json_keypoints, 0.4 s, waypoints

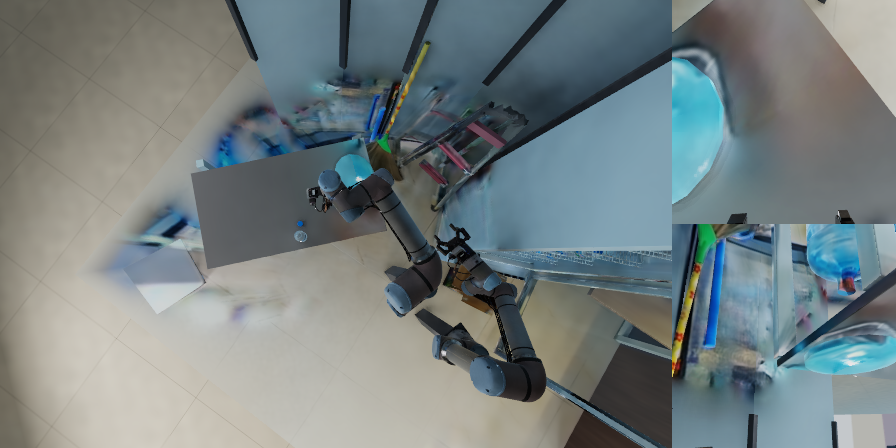R 197 410 228, 2 93 -36, -100 3 0, 87. L -150 821 302, 0 -1 -100, -88 -48 0, 50. Camera -272 614 1488, 6 9 -99, 82 -58 0
{"right": {"points": [194.0, 297.5, 271.2, 250.4, 408.2, 228.1, 143.0, 410.9, 228.4]}, "left": {"points": [-149.8, 821.1, 422.5, -180.3, 803.6, 302.5, -118.8, 837.4, 302.5]}}

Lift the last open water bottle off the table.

{"right": {"points": [194.0, 297.5, 271.1, 250.4, 408.2, 228.0, 143.0, 410.9, 228.2]}, "left": {"points": [-360.9, 821.5, 365.5, -384.7, 795.0, 245.5, -336.4, 846.6, 245.4]}}
